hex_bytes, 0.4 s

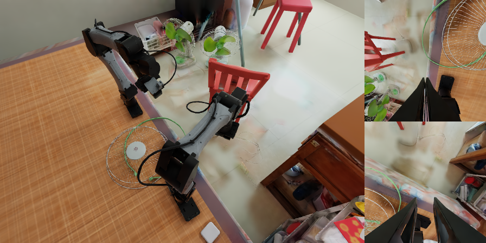R 168 670 379, 14 98 12, 88 -7 -48, 33. L -128 646 589, 29 96 -3, -75 21 -63, 4. Camera 874, 0 83 55, 100 0 0

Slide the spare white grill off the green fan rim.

8166F48C981776C716ABC90A9E08607837B7A6FF69
